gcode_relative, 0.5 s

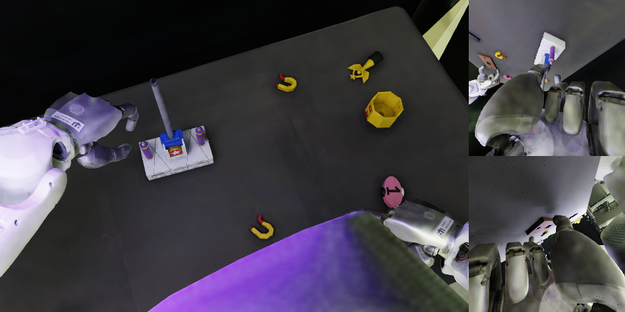R 232 -236 14, 8 70 -71, -99 10 0, 64, tips -37 -58 204, -34 -133 202, -14 -76 99, 6 -79 90, 22 -88 79. L 536 86 134, 10 -23 -97, 87 -46 19, 23, tips -43 80 195, -40 110 194, -18 73 100, 1 74 93, 22 80 85. Camera 187 29 789, 35 -14 -93, -37 -93 0

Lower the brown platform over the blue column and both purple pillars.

T1 G91 G1 X0.6 Y4.3 Z-3.9 A0.0 B0.0 C0.0 S63.5
T2 G91 G1 X0.0 Y0.0 Z0.0 A0.0 B0.0 C0.0 S25.2
